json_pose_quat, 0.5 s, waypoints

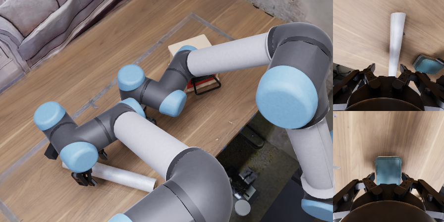R 548 31 45, -1 0 -100, -98 -18 1, 85. L 511 232 103, -28 -13 -95, 42 -91 0, 78. Camera 51 446 1183, 35 -40 -85, -75 -66 0
{"right": {"position": [0.548, 0.031, 0.045], "rotation": [0.003, 0.768, -0.640, -0.001], "gripper": 0.085}, "left": {"position": [0.511, 0.232, 0.103], "rotation": [0.033, 0.965, 0.213, -0.151], "gripper": 0.078}}

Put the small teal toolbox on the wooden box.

{"right": {"position": [0.547, 0.030, 0.018], "rotation": [0.000, 0.772, -0.636, 0.000], "gripper": 0.084}, "left": {"rotation": [0.032, 0.965, 0.214, -0.151]}}
